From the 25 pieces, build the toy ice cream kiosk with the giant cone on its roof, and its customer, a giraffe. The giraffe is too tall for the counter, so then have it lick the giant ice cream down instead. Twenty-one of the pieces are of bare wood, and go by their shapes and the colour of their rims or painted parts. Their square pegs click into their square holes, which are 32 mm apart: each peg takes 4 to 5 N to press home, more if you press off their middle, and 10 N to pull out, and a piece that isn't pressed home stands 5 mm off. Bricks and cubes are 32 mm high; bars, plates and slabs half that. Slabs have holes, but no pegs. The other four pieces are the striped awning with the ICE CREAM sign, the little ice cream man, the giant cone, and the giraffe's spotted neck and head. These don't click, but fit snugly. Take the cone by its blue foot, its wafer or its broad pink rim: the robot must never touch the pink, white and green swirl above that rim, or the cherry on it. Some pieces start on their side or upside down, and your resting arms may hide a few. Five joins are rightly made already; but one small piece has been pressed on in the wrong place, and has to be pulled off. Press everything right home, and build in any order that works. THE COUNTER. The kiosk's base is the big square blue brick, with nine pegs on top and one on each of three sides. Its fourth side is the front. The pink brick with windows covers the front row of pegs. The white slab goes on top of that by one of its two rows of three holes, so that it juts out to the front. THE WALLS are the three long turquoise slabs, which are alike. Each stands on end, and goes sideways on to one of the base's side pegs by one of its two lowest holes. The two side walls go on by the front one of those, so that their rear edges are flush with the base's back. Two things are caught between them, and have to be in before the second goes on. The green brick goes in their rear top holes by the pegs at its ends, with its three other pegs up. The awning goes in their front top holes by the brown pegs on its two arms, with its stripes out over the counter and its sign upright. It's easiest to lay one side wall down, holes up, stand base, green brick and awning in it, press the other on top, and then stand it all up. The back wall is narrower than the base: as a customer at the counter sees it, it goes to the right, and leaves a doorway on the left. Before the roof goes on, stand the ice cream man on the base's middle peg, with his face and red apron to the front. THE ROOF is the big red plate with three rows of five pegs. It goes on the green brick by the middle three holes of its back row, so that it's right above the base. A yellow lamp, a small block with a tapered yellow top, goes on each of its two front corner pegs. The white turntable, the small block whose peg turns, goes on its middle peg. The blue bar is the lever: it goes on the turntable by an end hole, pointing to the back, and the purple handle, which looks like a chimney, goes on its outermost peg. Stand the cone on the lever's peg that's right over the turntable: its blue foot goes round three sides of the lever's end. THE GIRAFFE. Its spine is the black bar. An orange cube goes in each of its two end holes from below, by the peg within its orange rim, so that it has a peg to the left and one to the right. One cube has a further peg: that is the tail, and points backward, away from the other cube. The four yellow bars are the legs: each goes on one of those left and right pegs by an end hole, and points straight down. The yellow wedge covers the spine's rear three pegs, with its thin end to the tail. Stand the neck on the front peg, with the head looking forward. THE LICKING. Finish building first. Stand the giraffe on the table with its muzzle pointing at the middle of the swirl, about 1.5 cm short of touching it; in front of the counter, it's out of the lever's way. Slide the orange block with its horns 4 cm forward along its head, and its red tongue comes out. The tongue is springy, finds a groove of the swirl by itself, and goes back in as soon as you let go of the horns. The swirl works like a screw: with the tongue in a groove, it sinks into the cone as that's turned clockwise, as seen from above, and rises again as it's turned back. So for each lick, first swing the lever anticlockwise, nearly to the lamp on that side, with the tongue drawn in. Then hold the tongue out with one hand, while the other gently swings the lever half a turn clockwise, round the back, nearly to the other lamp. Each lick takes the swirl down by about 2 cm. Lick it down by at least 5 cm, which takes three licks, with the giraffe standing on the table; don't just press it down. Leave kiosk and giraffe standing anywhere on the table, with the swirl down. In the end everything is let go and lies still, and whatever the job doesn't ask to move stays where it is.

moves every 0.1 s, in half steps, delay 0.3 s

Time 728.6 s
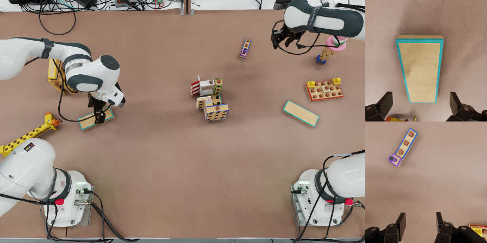C570 R599715418499600499597501523050e627602310 L387752349455586478544500410088e336619318

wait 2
Le522484494
Le544466485
Le566450477
L496494496e585438467
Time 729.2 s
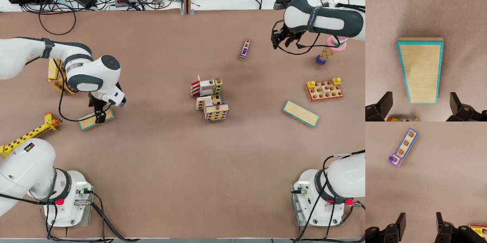C570 R599715418499600499597501523050e627602310 L388752350455587478544500410088e338618318

L494490494e597434460
L494488492e603434456
L492488490e605438452
L492492486e605446450
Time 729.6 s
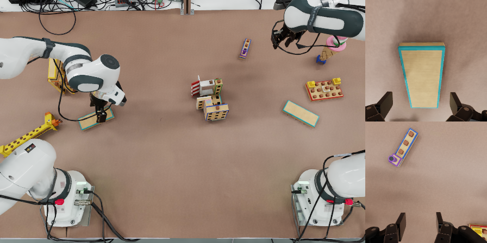C570 R599715418499600499597501523050e627602310 L389753351457587478543499410088e345614316

L490494482e603452450
L490496480e603458448
L490496478e601464446
L490496476e599470446
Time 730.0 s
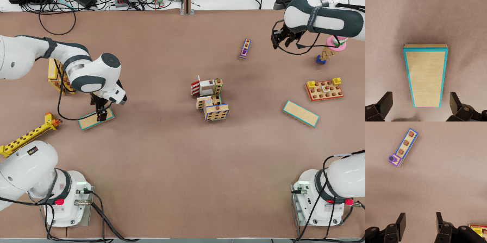C570 R599715418499600499597501523050e627602310 L389752353456587479543500409088e358607311

L490496474
L492498472
L493502466494496502500
L489512462492494500500
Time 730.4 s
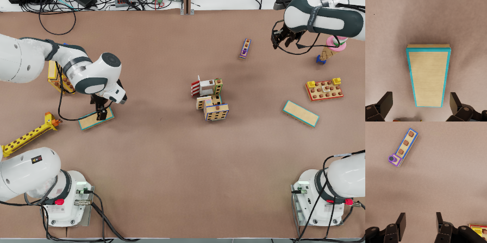C570 R599715418499600499597501523050e627602310 L389752354455587481542502409088e370602305

L487516458490492500500
L487518458488492498500
L489518458488494500500
L491516458490494500500
